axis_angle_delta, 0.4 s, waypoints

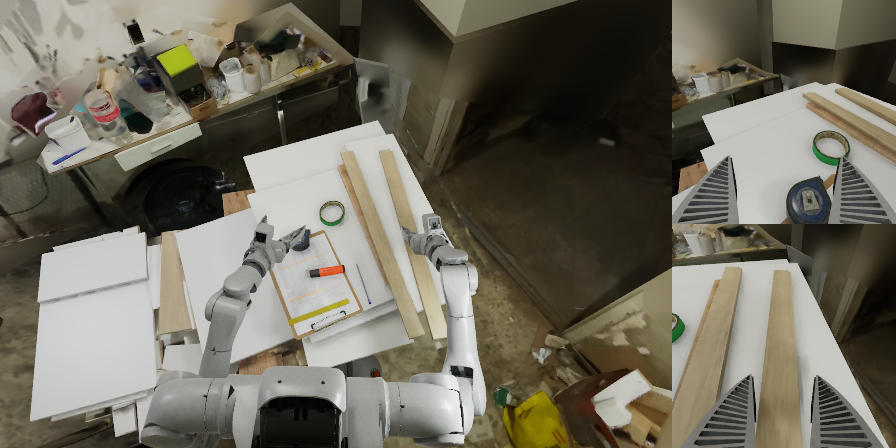R 611 -309 68, 73 13 -67, 18 -98 0, 68. L 574 116 137, 86 -23 -45, -26 -97 1, 118. Camera -87 -45 1257, 51 0 -86, 2 -100 1

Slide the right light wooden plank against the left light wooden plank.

right position: 0.2 0.8 -3.0; rotation: 0.58 0.01 0.81 0.6; gripper: 6.8
left position: 0.1 0.2 0.3; rotation: 0.18 -0.89 0.42 0.5; gripper: 12.0
